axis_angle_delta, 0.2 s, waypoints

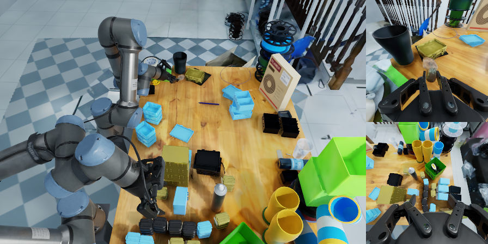R 369 -330 428, 48 -2 -88, -3 -100 1, 88. L 381 678 58, 66 43 -62, 55 -83 1, 31. Camera 426 -635 1159, 0 64 -77, 100 0 0

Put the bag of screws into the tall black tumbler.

left position: 0.0 0.0 0.2; rotation: 0.75 0.62 0.25 0.1; gripper: 0.0
